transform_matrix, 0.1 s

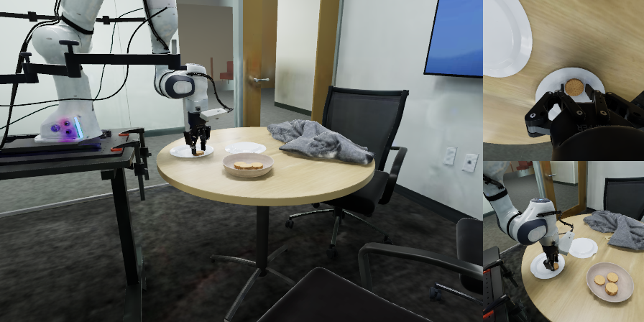R 441 -18 23, -1 0 -100, -73 -68 1, 56. Camera 326 -1248 415, 22 91 -34, 97 -24 0
matrix: 0.679 -0.734 -0.006 0.441 -0.734 -0.679 -0.005 -0.018 -0.001 0.008 -1.000 0.023; gripper: 0.056

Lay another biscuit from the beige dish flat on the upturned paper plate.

matrix: 0.669 -0.743 -0.005 0.445 -0.743 -0.669 -0.004 -0.030 0.000 0.007 -1.000 0.051; gripper: 0.064
